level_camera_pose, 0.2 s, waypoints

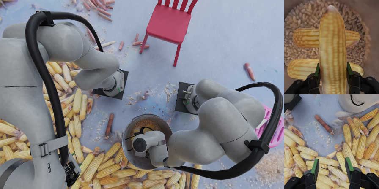R -317 685 -180, 14 97 22, 60 9 -80, 58. L 7 1033 -117, 6 100 -2, -77 3 -64, 52. Camera 1145, 0 98 20, 100 0 0
R421671205514597522560509420058 L502758221506600498423503436052

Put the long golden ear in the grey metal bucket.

R421671205514597522560509421058 L499759221504600499423502436012
